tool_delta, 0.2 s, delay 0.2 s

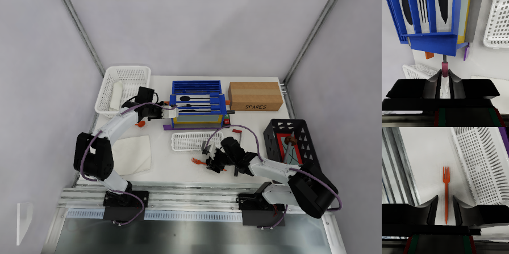R 84 922 340, -73 65 22, 30 2 95, 39. L -164 824 574, 42 77 48, 3 52 -86, 16. Camera 960, 0 86 51, 100 0 0

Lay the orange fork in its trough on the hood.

R485501511499502499499 L500502500500500500484
